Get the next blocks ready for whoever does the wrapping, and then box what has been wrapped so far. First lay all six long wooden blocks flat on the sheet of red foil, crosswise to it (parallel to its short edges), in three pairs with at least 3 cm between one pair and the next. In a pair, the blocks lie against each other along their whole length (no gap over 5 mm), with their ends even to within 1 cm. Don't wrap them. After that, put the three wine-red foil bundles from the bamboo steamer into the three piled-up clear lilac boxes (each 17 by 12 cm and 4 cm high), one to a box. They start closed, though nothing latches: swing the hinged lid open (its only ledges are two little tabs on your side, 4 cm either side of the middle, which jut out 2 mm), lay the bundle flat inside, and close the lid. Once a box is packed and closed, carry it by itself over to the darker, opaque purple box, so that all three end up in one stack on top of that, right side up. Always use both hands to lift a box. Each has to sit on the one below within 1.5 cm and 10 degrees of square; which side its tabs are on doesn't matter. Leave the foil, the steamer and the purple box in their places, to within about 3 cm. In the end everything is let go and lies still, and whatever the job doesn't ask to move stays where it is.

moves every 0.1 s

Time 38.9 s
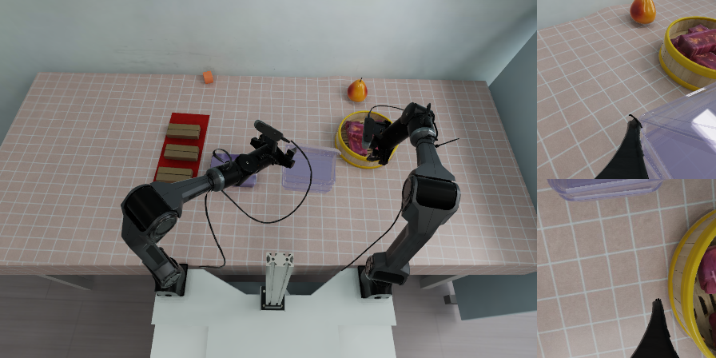C563 R583719382476597511520494598042 L515704382554550567580495440067

R479485432500493500500 L517493541500549509492
R486490455501495500500 L516505534501551510486
R492496477500497500500 L513513528502551510489
R496501493 L511521517502546506491
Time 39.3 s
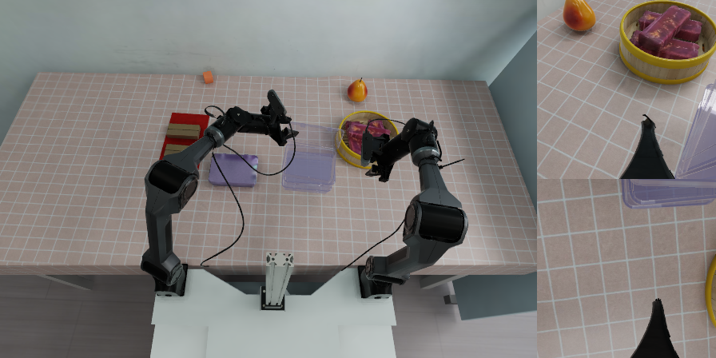C563 R578714366476596511515493599042 L521706399578556528533501406049

R497503498 L511524510502541503500
R497503498 L507516501501526500500
R497502498 L502505497500514500500
R498502499 L499496495500506499500
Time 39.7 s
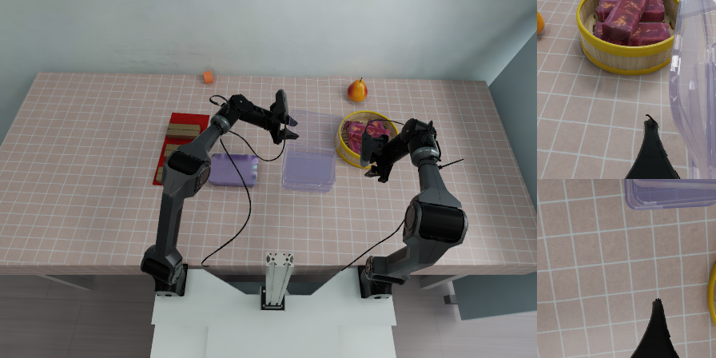C563 R577714365476596510514493599042 L524713401581558507507502400047

L498492498500503499500
L498493498
L498493498
L498495498
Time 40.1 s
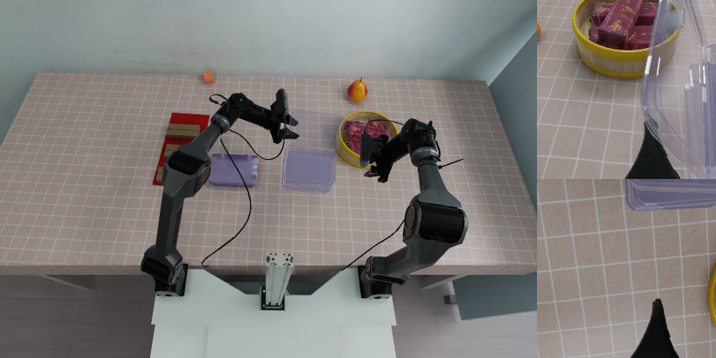C563 R577714365476596510514493599042 L524712401582557505505502400047

L498497499
L499497500
L500497500
L500497500
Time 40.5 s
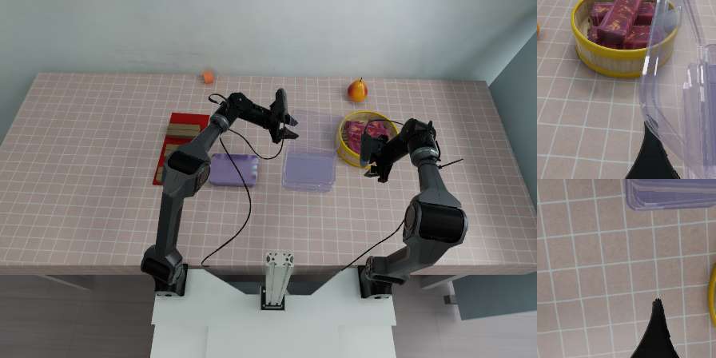C563 R577714365476596510514493599042 L524712400582557504504501400047

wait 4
R511504525500504501508
R521508551500508502508
R528509569502509503515
R530509573504509504511
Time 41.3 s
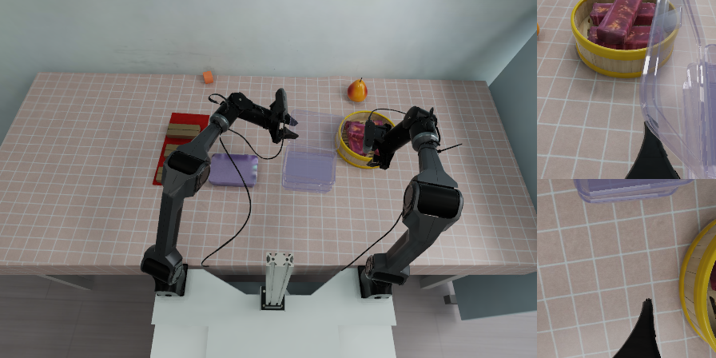C563 R583717381475596512519493598057 L523712400582557504504501400047

R529508572506508504513
R528507571507507503509
R525505570509505502507
R522503569511504502500
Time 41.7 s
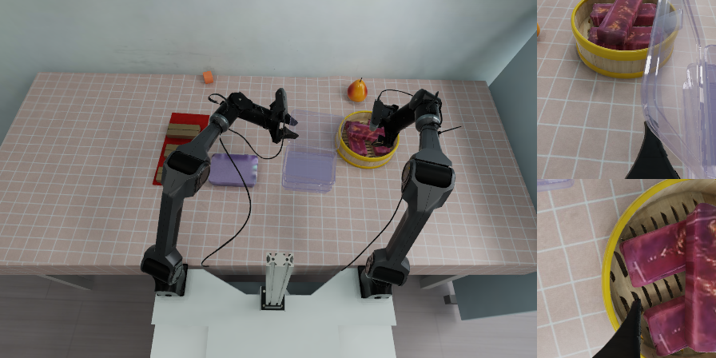C563 R592721404473594521525486596069 L523711400582557504504502400047

R515501545508503502500
R508499522504502501500
R504497506
R503495503
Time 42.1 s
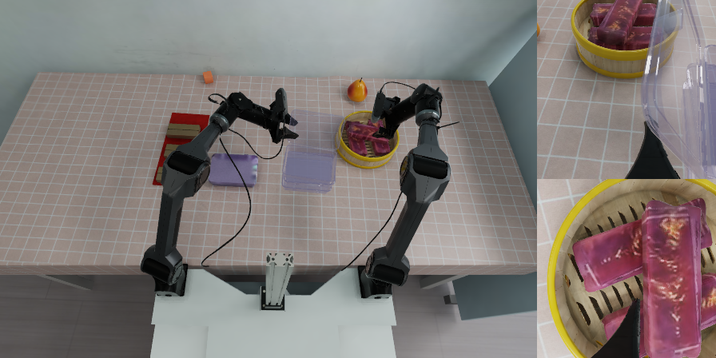C563 R594723412473593525527482595069 L523711400582557504504502400047

R503496502
R503496502
R503498501
R502499501
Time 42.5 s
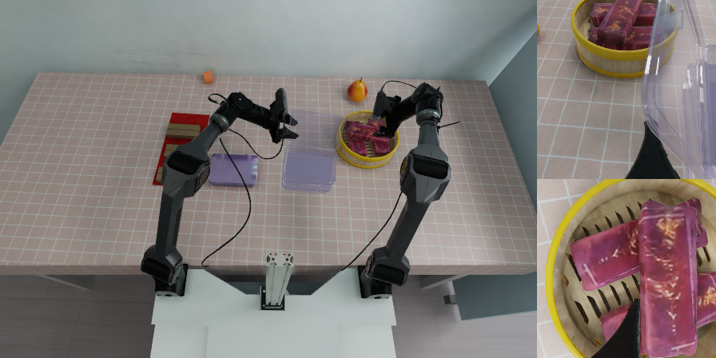C563 R594722412473593526527481594069 L523711400582557504504502400047

hold
hold
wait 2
R495514501499499501500
R490529502498498501500
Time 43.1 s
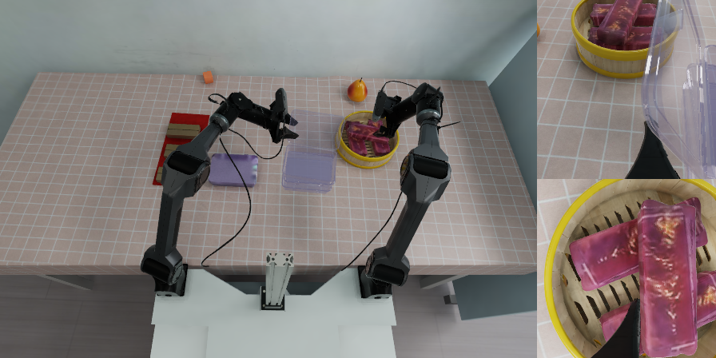C563 R594723412472593525528483594069 L523711400582557504504501400047

R489536503497498501500
R491538503
R492530504
R494523503
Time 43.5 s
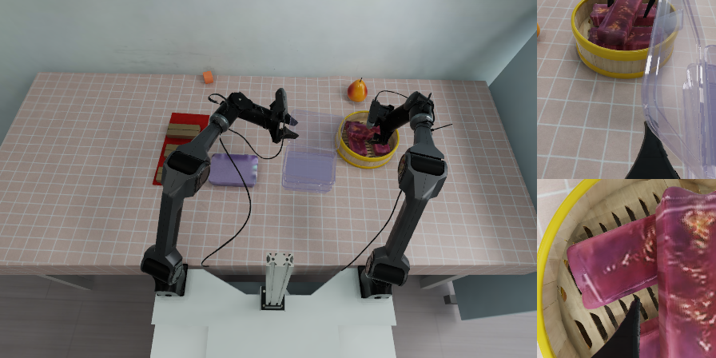C563 R593733412471593522528487595069 L523711400582557504504501400047

R496514503501498499472
R496508502501498499472
R499503502501499499484
R501500502501500499487
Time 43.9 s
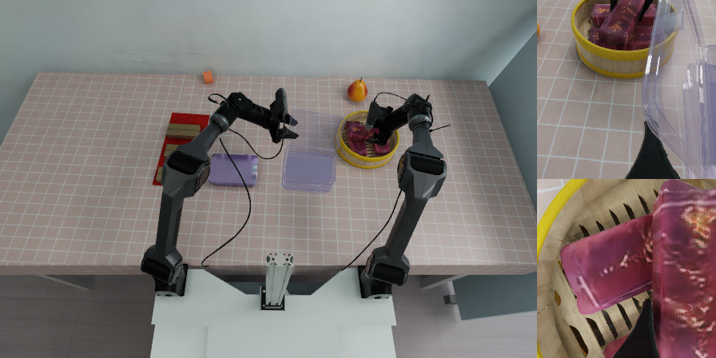C563 R593736413471593522528486595055 L523711400582557504504501400047

R499484499501499499487
R496469497501498498487
R489466476498497499490
R484467454495496500490
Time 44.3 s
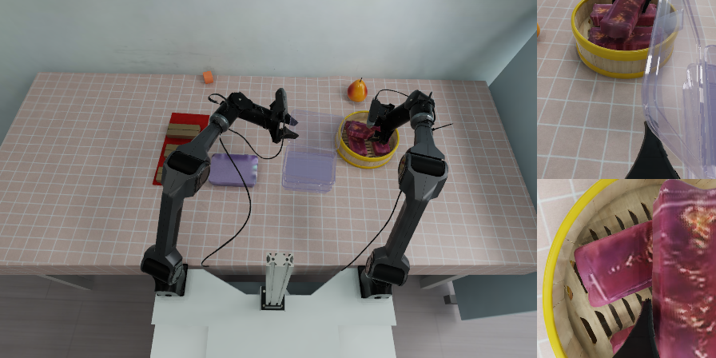C563 R591729409471593521528487595055 L523711400582557504504501400047

R477472437494495501490
R474477429494494501490
R474478426496494500490
R474478426498493500490
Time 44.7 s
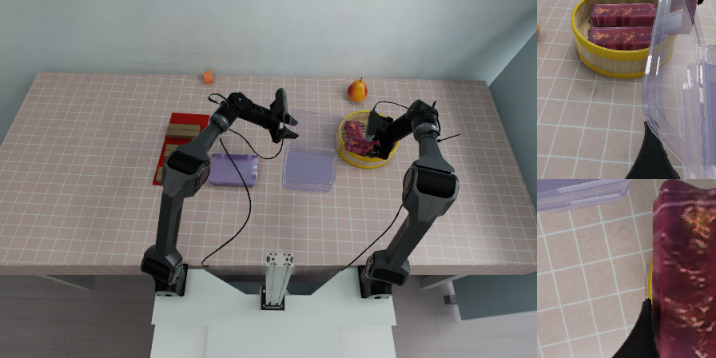C563 R584721387468594513525495597055 L523711400582557504504501400047

R477478428500494500490
R479479431502495499490
R486486454502496499490
R492493476502497500490
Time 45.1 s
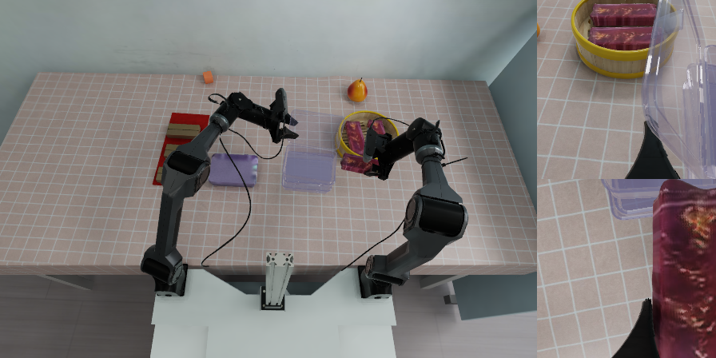C563 R578715368468594512521495598055 L523711400582557504504501400047

R496498492
R497499496
R498498498
R498498498
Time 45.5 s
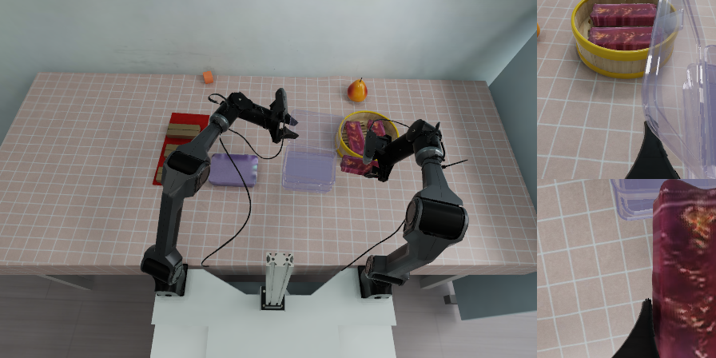C563 R577715367468594512521495598055 L523711400582557504504501400047

R498499499
R499499499
hold
hold
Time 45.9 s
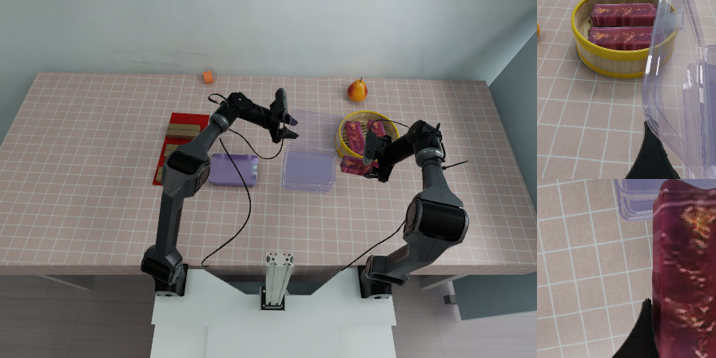C563 R577715366468594512520494598055 L523711400582557504504501400047

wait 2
R475501507500499499490
R451501513499498498490
R432501516
R428501519500501499490
